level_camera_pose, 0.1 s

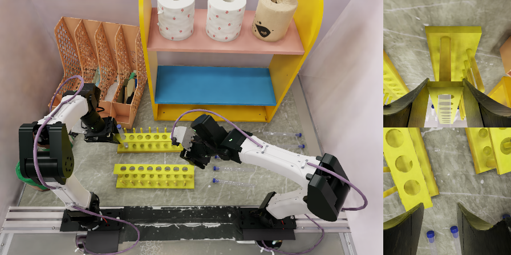R 34 822 375, -57 79 21, 26 -7 96, 38. L -257 863 472, 13 99 0, -3 1 100, 37. Camera 942, 3 85 52, 100 -4 0
R509705344443579521526493596038 L436716368513599500497501600037

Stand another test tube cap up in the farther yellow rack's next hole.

R528707336465593510515495599038 L436716368513599500497501600018
